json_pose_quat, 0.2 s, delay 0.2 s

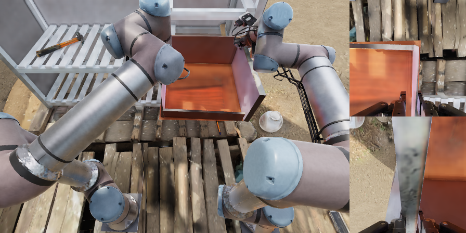R 643 -250 568, 65 -1 -76, 0 100 0, 20. L 419 106 568, 14 0 -99, 0 100 0, 20. Camera -109 36 1076, 57 4 -82, 3 -100 -3
{"right": {"position": [0.643, -0.250, 0.568], "rotation": [0.345, 0.000, 0.939, -0.003], "gripper": 0.020}, "left": {"position": [0.419, 0.106, 0.568], "rotation": [0.069, 0.002, 0.998, 0.001], "gripper": 0.020}}

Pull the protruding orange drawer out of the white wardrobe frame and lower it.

{"right": {"position": [0.639, -0.247, 0.573], "rotation": [0.374, 0.008, 0.927, 0.021], "gripper": 0.000}, "left": {"position": [0.416, 0.108, 0.576], "rotation": [0.104, 0.003, 0.994, 0.021], "gripper": 0.000}}
